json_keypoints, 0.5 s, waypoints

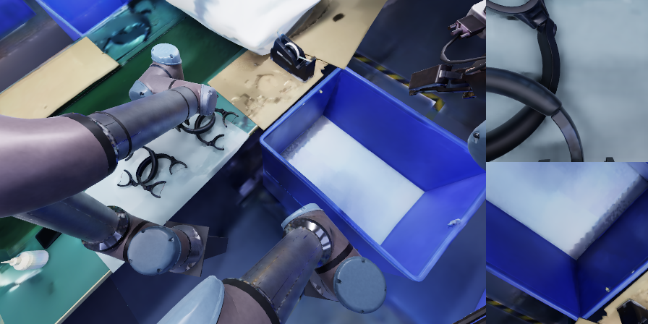R 376 -320 434, 48 -1 -88, 3 100 0, 87. L 450 346 63, -19 15 -97, -82 52 24, 41. Camera 63 -19 798, 33 12 -94, 14 -99 -8
{"right": {"points": [318.6, -318.5, 539.1, 374.5, -373.3, 433.6, 377.2, -266.1, 433.8]}, "left": {"points": [472.5, 327.0, 178.9, 424.6, 361.4, 70.0, 474.9, 329.6, 55.0]}}

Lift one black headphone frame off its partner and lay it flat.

{"left": {"points": [471.2, 326.9, 177.7, 439.1, 350.6, 64.1, 455.6, 340.2, 59.0]}}
